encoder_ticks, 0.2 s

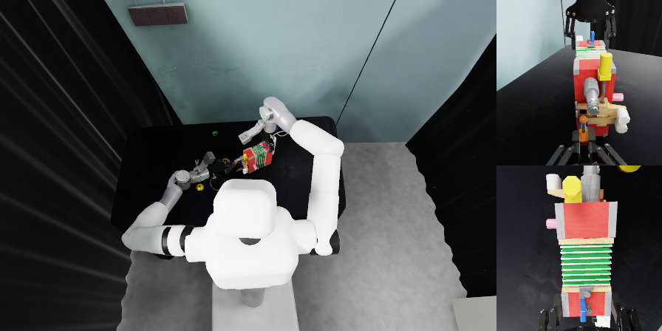R joints 107 11 -130 -54 40 4 70, 536 -89 159, 0 0 -100, 88 48 0, 60. L joints -25 45 46 -86 -39 -4 -35, 465 84 96, 47 -84 -26, -87 -49 0, 12. Camera -193 4 1278, 48 0 -88, 0 -100 0
3262,2173,571,1431,2501,2097,2844,60,1762,2566,2569,1068,1609,2004,1653,12

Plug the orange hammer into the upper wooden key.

3262,2173,571,1431,2501,2097,2844,20,1746,2549,2575,1083,1614,2010,1643,0
